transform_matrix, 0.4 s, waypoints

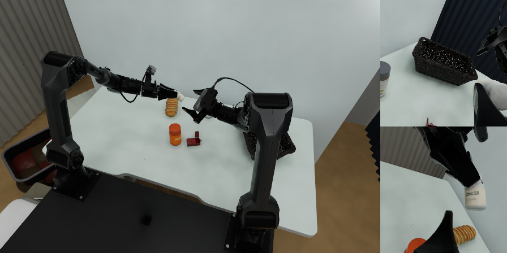R 371 4 272, 34 93 -15, 87 -25 43, 76. L 383 78 281, 32 -93 -17, -84 -36 41, 26. Camera -296 -210 846, 67 22 -72, 31 -95 1
right matrix: -0.364 0.866 0.342 0.371 0.276 -0.250 0.928 0.004 0.889 0.432 -0.148 0.272; gripper: 0.076
left matrix: 0.443 -0.838 0.318 0.383 -0.012 -0.361 -0.933 0.078 0.896 0.409 -0.170 0.281; gripper: 0.026

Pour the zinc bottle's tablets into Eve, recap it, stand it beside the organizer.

right matrix: -0.387 0.868 0.310 0.377 0.230 -0.235 0.944 0.033 0.893 0.437 -0.109 0.268; gripper: 0.052
left matrix: 0.443 -0.838 0.319 0.382 -0.013 -0.362 -0.932 0.078 0.896 0.409 -0.171 0.281; gripper: 0.016
